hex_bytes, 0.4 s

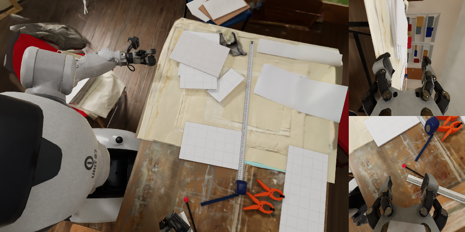R 24 927 -153, 50 67 55, 74 0 -68, 82. L -106 994 630, 98 9 15, 9 -100 1, 75. Camera 1078, 0 96 29, 100 0 0

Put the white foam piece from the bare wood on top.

80080080080080080053D8078037FF8008008005EF
